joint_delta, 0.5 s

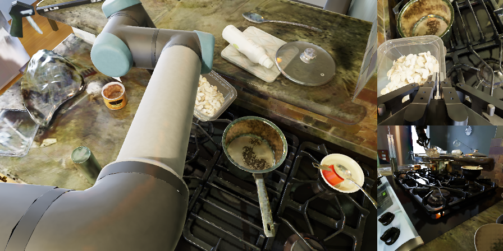R joints -159 -69 84 -96 -119 129, 554 227 239, 5 -50 -87, -96 22 -18, 3. Camera 145 -3 830, 48 26 -84, 47 -88 0

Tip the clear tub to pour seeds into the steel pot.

R477453541460535450497
